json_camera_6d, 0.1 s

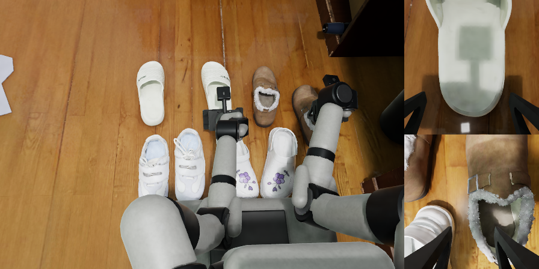R 375 -61 971, -18 14 97, 98 5 18, 45. L 67 -69 1048, -6 -26 96, 100 -7 4, 88. Camera 988, 1 -38 -92
{"right": {"position": [0.375, -0.061, 0.971], "rotation": [0.026, -0.989, 0.144, 0.983, 0.051, 0.176], "gripper": 0.045}, "left": {"position": [0.067, -0.069, 1.048], "rotation": [-0.054, -0.964, -0.259, 0.997, -0.068, 0.044], "gripper": 0.088}}

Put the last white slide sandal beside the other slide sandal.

{"right": {"position": [0.375, -0.061, 0.971], "rotation": [0.025, -0.989, 0.144, 0.983, 0.051, 0.177], "gripper": 0.046}, "left": {"position": [0.065, -0.075, 1.065], "rotation": [-0.053, -0.962, -0.267, 0.997, -0.064, 0.034], "gripper": 0.090}}
